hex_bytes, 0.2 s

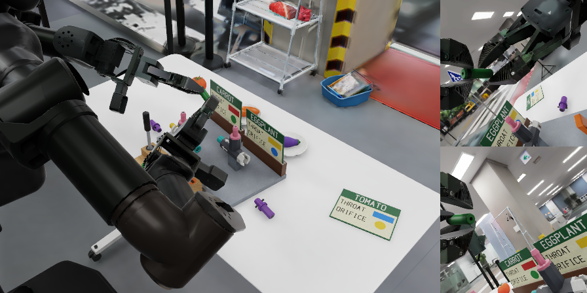R -22 619 924, 35 -7 93, -53 81 26, 33. L -45 599 947, 94 18 -30, 9 70 71, 17. Camera 890, 0 64 77, 100 -1 0

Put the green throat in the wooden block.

7FB7FD8048017FC807A3E8008028007FE804806FFF
